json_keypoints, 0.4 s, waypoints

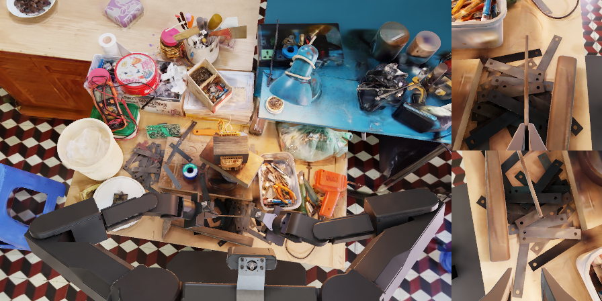R 227 -60 157, 16 51 -85, 95 -32 -2, 21. L 259 88 126, -1 -78 -63, -100 1 1, 3. Camera 49 50 1267, 35 0 -93, 3 -100 1
{"right": {"points": [208.5, -120.8, 258.5, 208.0, -53.3, 157.3, 246.5, -66.3, 156.6]}, "left": {"points": [260.5, 181.2, 201.9, 247.4, 88.1, 126.5, 270.0, 87.9, 126.2]}}

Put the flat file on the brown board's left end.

{"right": {"points": [220.4, -129.8, 262.8, 223.2, -64.1, 160.3, 260.8, -82.1, 158.3]}, "left": {"points": [260.1, 232.6, 200.9, 266.8, 140.2, 124.0, 286.5, 144.0, 123.8]}}
